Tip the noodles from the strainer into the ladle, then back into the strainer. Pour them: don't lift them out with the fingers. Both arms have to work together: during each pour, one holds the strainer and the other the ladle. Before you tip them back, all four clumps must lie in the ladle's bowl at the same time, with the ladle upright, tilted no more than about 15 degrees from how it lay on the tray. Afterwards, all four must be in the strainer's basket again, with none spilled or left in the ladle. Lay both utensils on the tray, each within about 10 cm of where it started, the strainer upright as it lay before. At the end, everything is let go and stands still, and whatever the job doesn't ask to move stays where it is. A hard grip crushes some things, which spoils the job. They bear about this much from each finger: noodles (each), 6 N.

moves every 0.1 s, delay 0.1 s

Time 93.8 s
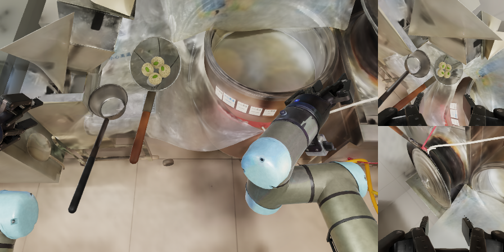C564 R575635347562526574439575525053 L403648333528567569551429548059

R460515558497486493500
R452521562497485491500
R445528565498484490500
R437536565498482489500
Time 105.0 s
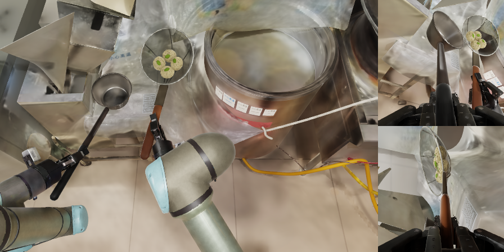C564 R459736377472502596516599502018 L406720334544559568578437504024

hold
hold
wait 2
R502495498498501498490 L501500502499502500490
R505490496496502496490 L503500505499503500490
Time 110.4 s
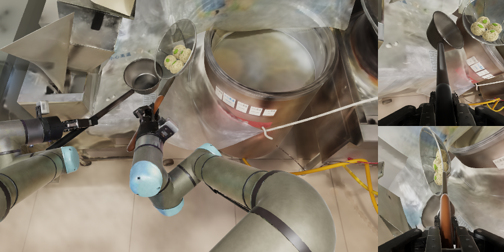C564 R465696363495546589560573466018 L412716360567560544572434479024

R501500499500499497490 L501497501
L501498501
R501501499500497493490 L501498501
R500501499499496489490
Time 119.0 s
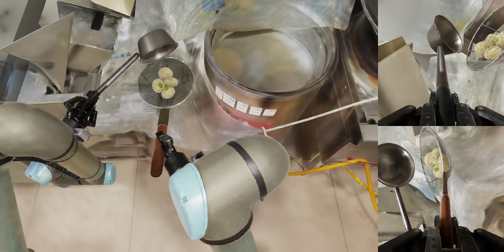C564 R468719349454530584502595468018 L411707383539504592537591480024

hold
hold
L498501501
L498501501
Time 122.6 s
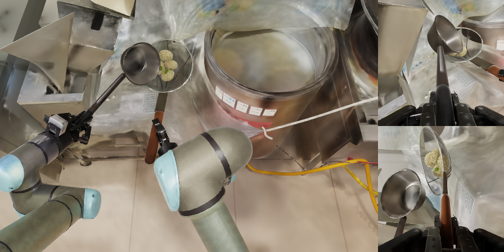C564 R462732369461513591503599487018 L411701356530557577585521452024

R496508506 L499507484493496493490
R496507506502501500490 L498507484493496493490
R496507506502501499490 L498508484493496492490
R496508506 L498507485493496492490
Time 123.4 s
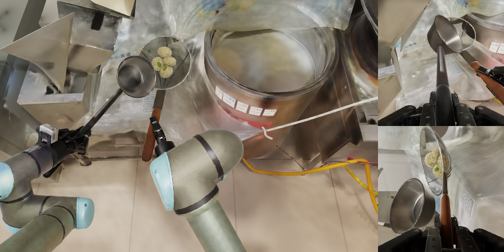C564 R458736373464508593504600493018 L410706345534563570591496460024

R495508506502501499490 L500510487493495491490
R495509506502501499490 L501510488493494490490
R494510507503501499490 L501512487493494488490
R492511506503501499490 L503512489493492486490
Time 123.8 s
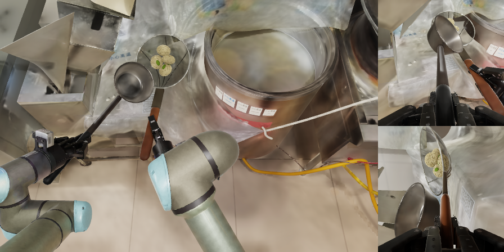C564 R457738375465505593505600496018 L410709340537564567592481467024

R490511506504501499490 L504514490493490484490
R493509504 L504509494495492489490
R493508503503501499490 L503509495495492489490
R491508502503502499490 L504509496495491488490
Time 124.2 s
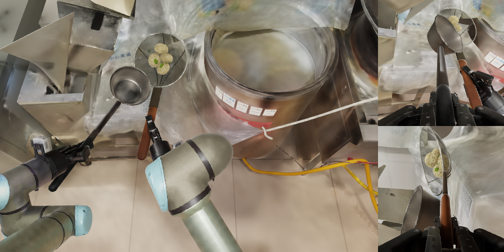C564 R454740377466501594505600500018 L411712338540563567591465478024

R486510502504502499490 L505513495493487484490
R486510502503501499490 L505513495494487484490
R486509502503501499490 L505512496494486484490
R486509502503501499490 L504513496494487484490
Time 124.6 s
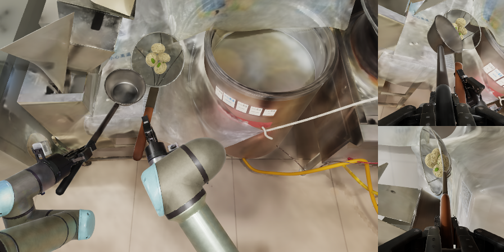C564 R449743378468497595506600505018 L413717336541560569584446496024

R490508501 L504509497496491490490
R491508500501501499490 L503509497497493492490
R492508500501501499490 L503508498497493492490
R490508500502501499490 L502510498496491490490
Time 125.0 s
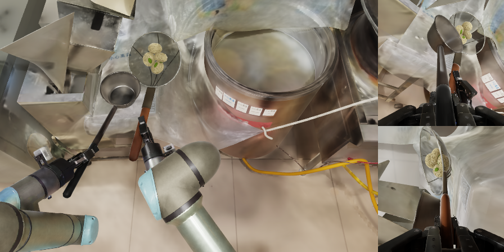C564 R445744378469494595507599508018 L414720336541557571576435509024

R493507501 L502507498497494493490
R494508501 L502507498499496496490
R495509501 L501507499
R495510501 L501508499499498499490
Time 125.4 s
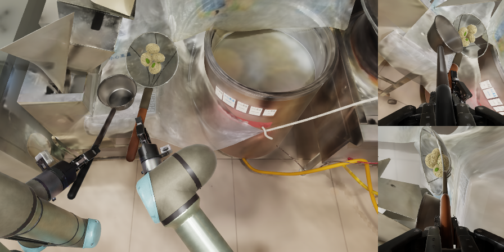C564 R442746379469493595507599509018 L415722335540556572570430515024

R496509500 L500507499
R496509501 L501506499499498498490
R497508500500501499490 L500506499
R497507501 L501506499
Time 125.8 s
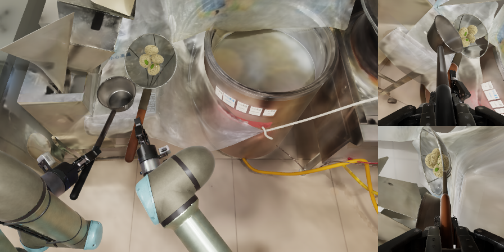C564 R441749379469493595507599510018 L415724335540556573569429517024

R498507500 L500505499
R498507501499500498490 L500504500
R498507500 L500504500
R498506500 L500503500500499500490
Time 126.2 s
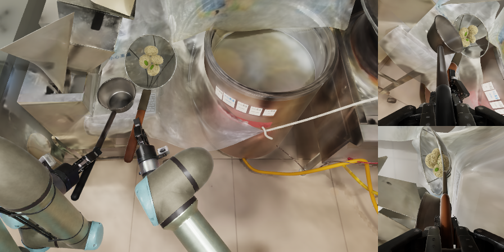C564 R440750379470494595509599509018 L415726335540556573569429517024

R499506500 L500503500
R499506500499501499490 L500503499
R499506500 L500503499
R499505500 L500503499
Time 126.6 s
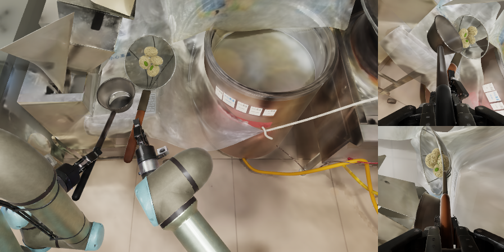C564 R440751379471494595509599509018 L415727335539556573568429517024

R499505501499500499490 L500504499
R499505501 L500503499
R500505500 L500503500
R500504500499500499490 L500503500
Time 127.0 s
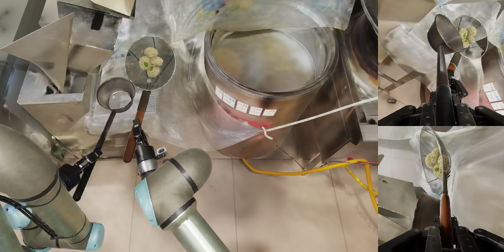C564 R439752380471495596510599508018 L415727335539556573568429517024

R500506500 L500503500
R500506500498500498490 L499503499
R500506500 L499503500
R500506500498501498490 L499503500
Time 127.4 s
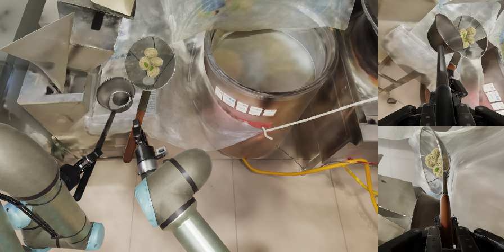C564 R439753380471496596510599507018 L415727335539556573568429517024

R500504500 L500503500
R500504500 L500502499
R500503500
R500503500
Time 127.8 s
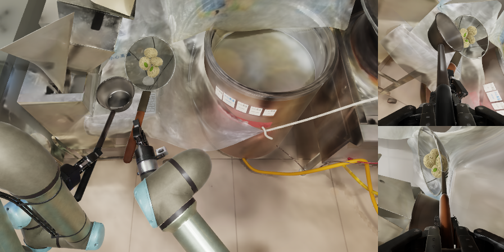C564 R439753380472497596511599507018 L414728336539556573568429518024

R500503500
R500503500
R500503500
R500503500
R500503500499500499531 L500500500500499500524
R500503500499500499531 L500500500500499500524
R500503500499500499531 L500500500500500500524
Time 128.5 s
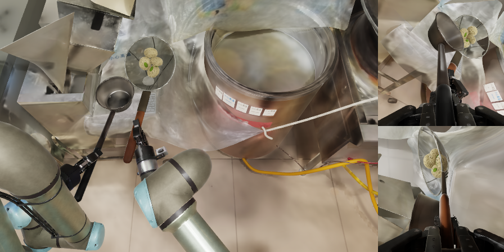C564 R439754380472498596512599506026 L414728335538556573568429518030

R500502500500500500523 L500500500500501500518
R500501500500500500511 L500500500500500500506
hold
hold
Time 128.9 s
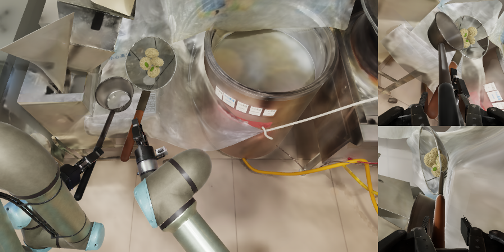C564 R439754380472498596512599506049 L414728335538556573568429518048

hold
hold
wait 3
R505500497500500500522 L497497502500500500522
R511499495500500500522 L494493503500500500522
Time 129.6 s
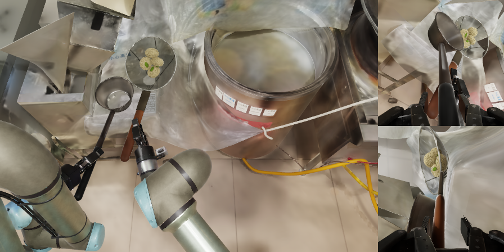C564 R439754380472498596512599506049 L414728335538556573568430518048

R515497494500500500521 L491489504501500500521
R515493495500500500510 L491489503501500500510
R515493494 L491490504
R515494494 L492490504
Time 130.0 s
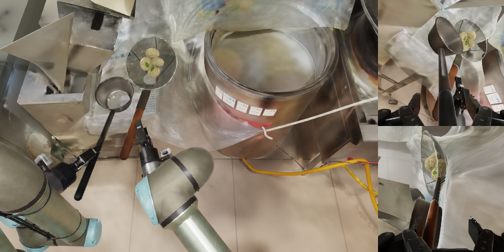C564 R445753377472499596513599505070 L411725336538556573568429518070

R512495496 L494492503
R519479493501500501518 L487481505500500500517
R528463489501500501518 L479469509500500500517
R529449489501500501518 L477457510501500500517
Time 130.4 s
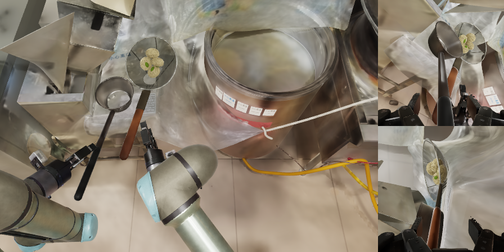C564 R452748374472498596512599506082 L406719338538557573568430519082

R521448492500500500507 L482459507500500500506
R510465497 L491474503
R504484499 L496488502
hold
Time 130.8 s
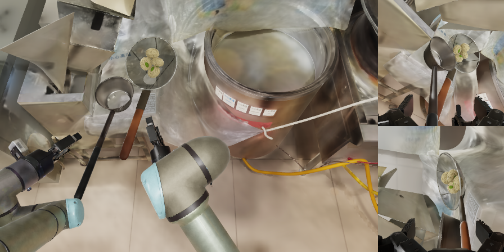C564 R457735372472498596512599505088 L402709340538557573568430519087

hold
hold
hold
hold
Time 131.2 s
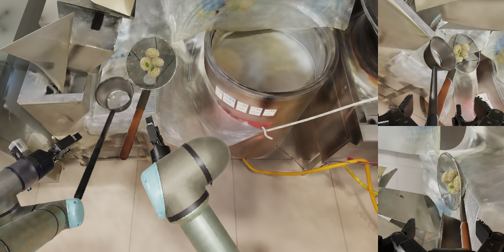C564 R457735372472498596512599506088 L402709340538557573568430519087

hold
hold
hold
hold
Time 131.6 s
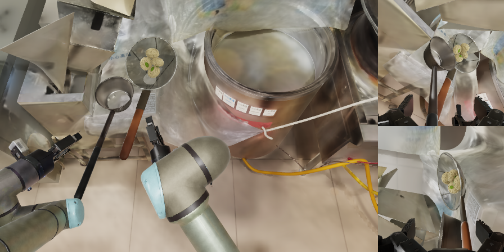C564 R457735372472498596512599506088 L402709340538557573568430519087

hold
hold
hold
hold
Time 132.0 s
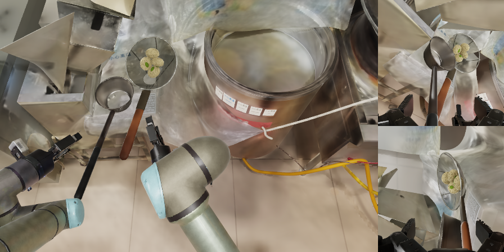C564 R457735372472498596512599506088 L402709340538557573568430519087

hold
hold
hold
hold
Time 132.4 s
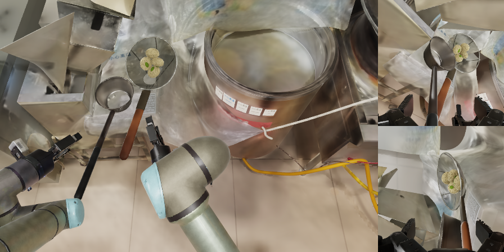C564 R457735372472498596512599506088 L402709340538557573568430519087

done
